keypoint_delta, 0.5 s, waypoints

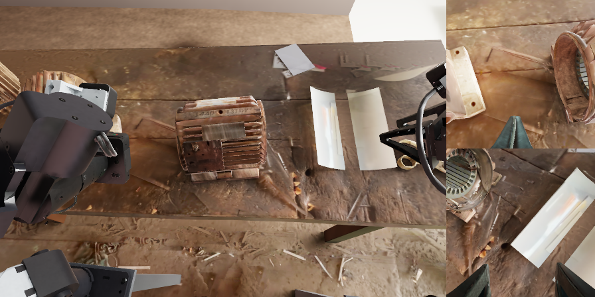R 266 358 209, -53 70 48, 78 17 61, 50. L -195 355 198, 3 71 70, 100 4 -8, 0. Camera 554, -5 89 46, 100 5 0

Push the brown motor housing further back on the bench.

R470567528460458438407456470 L559559465475463534475464528
